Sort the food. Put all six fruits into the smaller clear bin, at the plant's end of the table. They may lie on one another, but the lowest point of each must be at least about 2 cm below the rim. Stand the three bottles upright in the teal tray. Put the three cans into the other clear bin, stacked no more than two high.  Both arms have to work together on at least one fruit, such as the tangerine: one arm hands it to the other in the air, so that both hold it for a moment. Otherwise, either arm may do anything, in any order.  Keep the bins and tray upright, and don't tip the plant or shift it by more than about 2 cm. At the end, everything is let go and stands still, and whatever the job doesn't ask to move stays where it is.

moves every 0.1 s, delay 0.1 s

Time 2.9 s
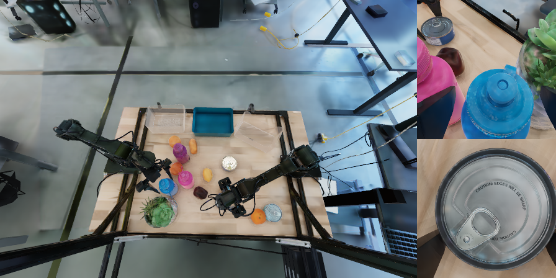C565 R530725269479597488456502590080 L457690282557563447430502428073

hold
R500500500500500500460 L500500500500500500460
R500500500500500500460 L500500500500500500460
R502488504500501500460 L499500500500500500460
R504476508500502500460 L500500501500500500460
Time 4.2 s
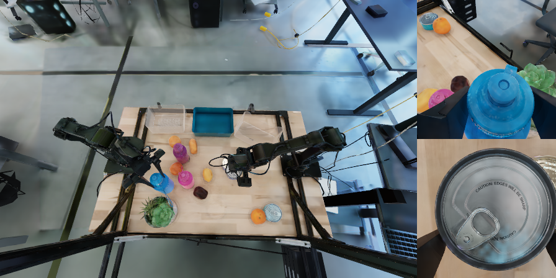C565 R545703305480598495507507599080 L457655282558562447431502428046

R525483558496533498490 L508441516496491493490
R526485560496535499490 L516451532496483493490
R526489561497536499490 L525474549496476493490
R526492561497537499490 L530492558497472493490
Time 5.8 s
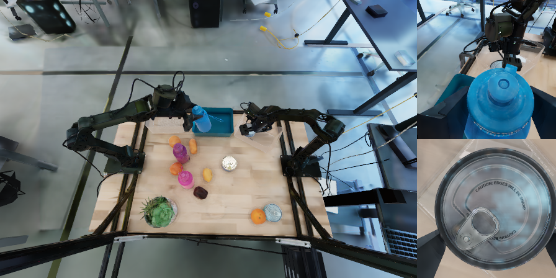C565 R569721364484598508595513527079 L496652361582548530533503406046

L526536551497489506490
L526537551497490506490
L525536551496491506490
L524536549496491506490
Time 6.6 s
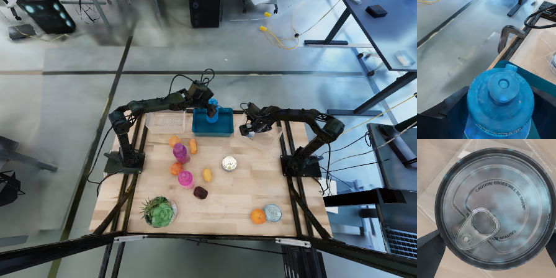C565 R569722364484598508595513527079 L512684394565562543553503415046

L500512500
L500503500
hold
hold
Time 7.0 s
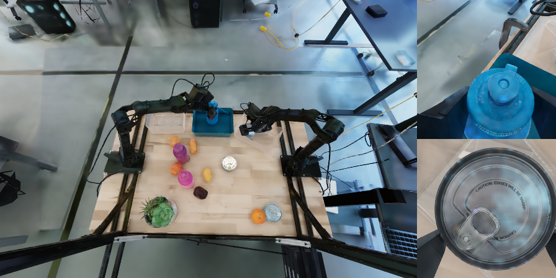C565 R569722364484598508595513527079 L512689394565562543553503415046

hold
R500500501500500500514 L501499500500500500534
L500499500500500500534
R501484498 L492488495500500500530
R501469496 L484480490499500501511
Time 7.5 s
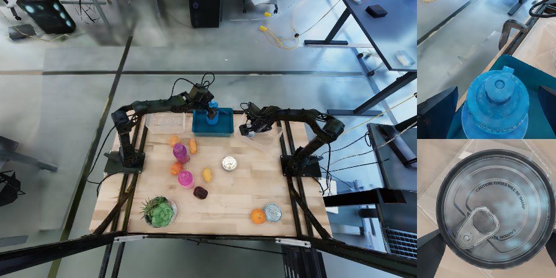C565 R569721365484598508595514527080 L512688394565562543553503415073

R500450491501495500500 L469486478490492502500
R498440486501491499500 L458497468481485503500
R486456465503477499500 L453514463474477505500
R476479445505466499500 L454524464471473506500
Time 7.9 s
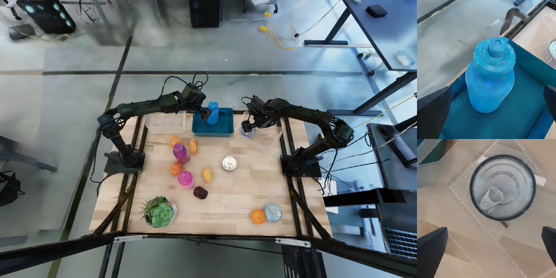C565 R568701360483598508592513536080 L499683385558571541565491424079

R470499435506460499500 L456529465473470507500
R470506436506460500500 L457528466474468508500
R471520440506461500500 L458526467478466509500
R472530443506463500500 L457526466480465510500
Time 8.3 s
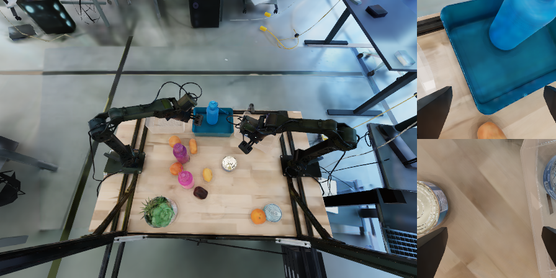C565 R556700336479598506560508579080 L481693370533589533591480464079

R477532451505470500500 L455527465484464512500
R481527458504476500500 L453528463486464513500
R487519471502484500500 L458525468491470512500
R491514480502489500500 L464521472494477510500
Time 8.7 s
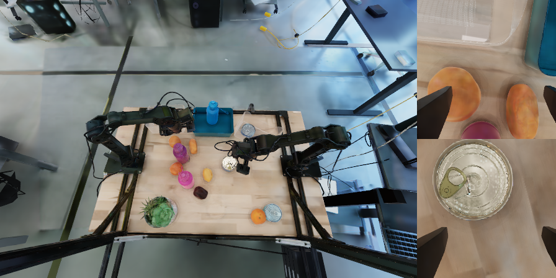C565 R548711318477597503525503597080 L463702356503597523599494515079

R496507491501495500500 L475515481497486507500
R499503497 L482510487499491504500
L492505493500496502500
L497502498
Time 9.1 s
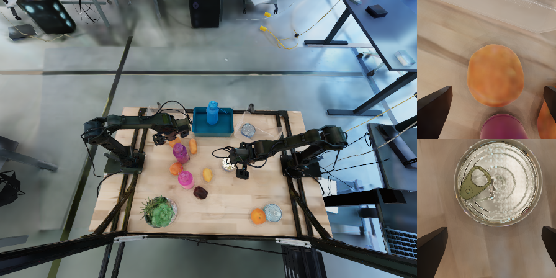C565 R546714314476597503518502598080 L453707348490598520594503533079

hold
hold
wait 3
R499510501 L501511502
R498520503 L501523504
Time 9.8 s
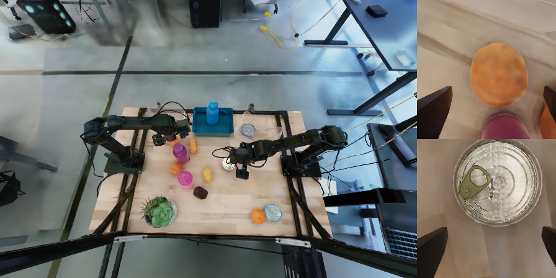C565 R546714314476597503518501598080 L453707348490598520594503534079

R492523504 L501532505
R486520504 L500534506
R484512503 L499528504
R486505503 L499520502
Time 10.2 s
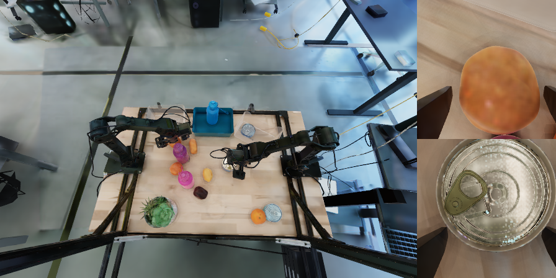C565 R543723316477597503518501598080 L453719350490597520594503534079

R492500502 L501509501
R497500500 L500503501
hold
hold
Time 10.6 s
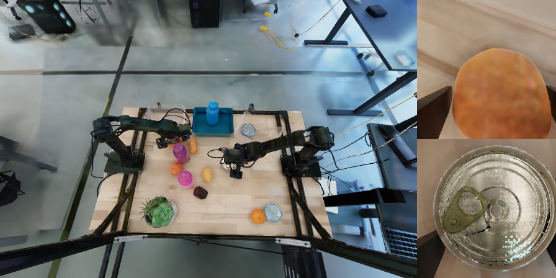C565 R540724316477597503518501598080 L453723350490597520594503534079

hold
hold
R499499500500500501460 L500500500500500500460
R499499501500500500460 L500500500500500500460
R503486502501497500460 L500500500500500500460
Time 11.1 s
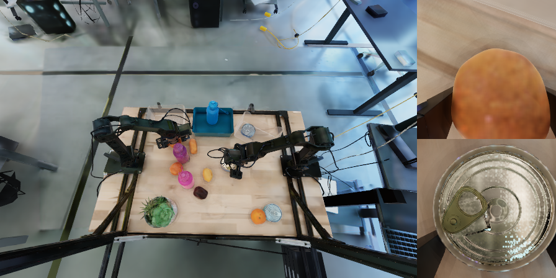C565 R540724316477597503518501598079 L453723350490597520594503534065

R505473504502495501460 L500500500500500500460
R519464517507481502460 L500485500500500500460
R533463529512469503490 L500472499500500500460
R539465534515462501490 L500452503498503499490
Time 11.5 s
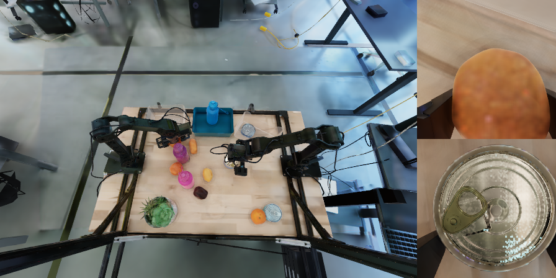C565 R545713321474597504501496600079 L453719350490598520594503534062

R536467531516462499490 L498440507495507498490
R535470529516462496490 L500441519490520493490
R535471530516463493490 L498450526486531491490
R537476532512463488490 L500458530488536486490
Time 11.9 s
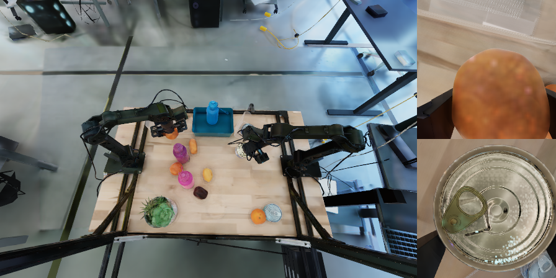C565 R559700334474596509450478584079 L453698356498599510599501517062

R540480534510464484490 L501461529490536483490
R545486536504465481490 L499473538494535481490
R547489538498465479490 L500482548497534478490
R546501538490467481490 L500515540500524482490
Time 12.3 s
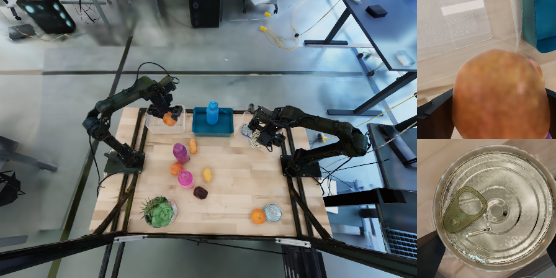C565 R576692349491599508413489547079 L453685371523597490592476471062

R544512535485468483490 L500542527501516487490
R527534521486473488490 L501561512500507495490
R510550508489477493490 L502564506500502498490
R501553501494488497490 L501557500
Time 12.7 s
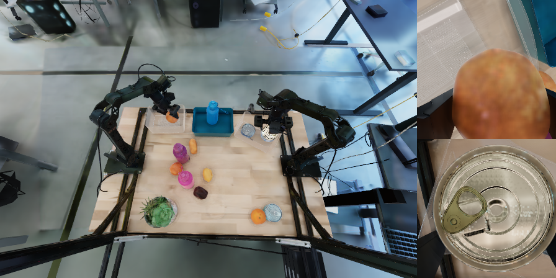C565 R589700360512599490401513507079 L453702380535592484580461454062

R500547501498495500490 L500549500
R500534500 L501533501
R500524500 L500524500
R500511500 L501511501
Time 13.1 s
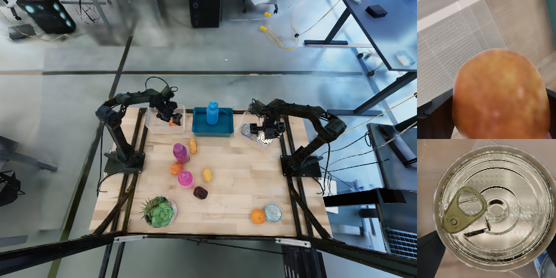C565 R589717360513598488401513500079 L453720380535592484580461454062

R500504499 L500504500
hold
hold
R500500500500500500514 L501499500500501500518
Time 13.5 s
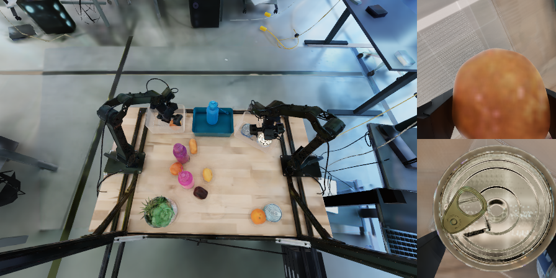C565 R589719360513598488401513499079 L453722380535592484580461454062

L501499500500501500518
R500486501500501500500 L500485499500500500516
R499472503500502500500 L499472499
R482464493505502502500 L502459496506510497500
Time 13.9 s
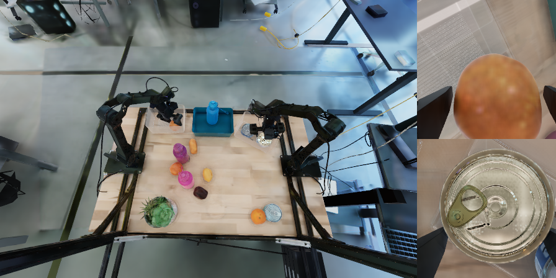C565 R589716361513598488401513500080 L453718380535592484580461454079

R466464481508502505500 L505453493512521494500
R454469471509503508500 L510461488517530492500
R450473469509506510500 L514472483517534492500
R448475467508510513500 L516479481517536492500
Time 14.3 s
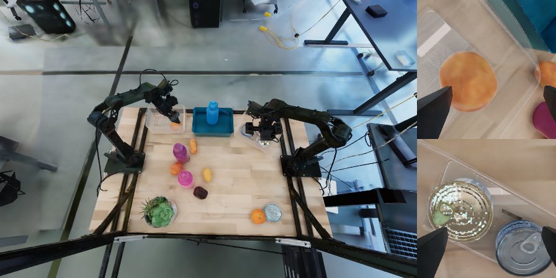C565 R575703353506600498400506504080 L456702377539591487559464427079

R448475467506513515500 L516480481517537492500
R447476468502517518500 L515480481517537493500
R447475467499519519500 L515481481517538494500
R447476467495522520500 L517487480515539495500
